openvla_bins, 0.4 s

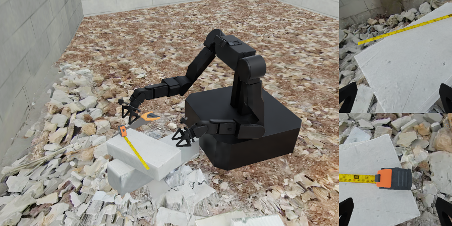R -257 39 1816, -46 88 10, -50 -35 79, 99. L 35 158 1656, -88 47 -7, -22 -27 94, 99. Camera 1375, 0 -83 -56

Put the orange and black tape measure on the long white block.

114 153 137 132 135 135 253 128 128 128 128 128 128 253
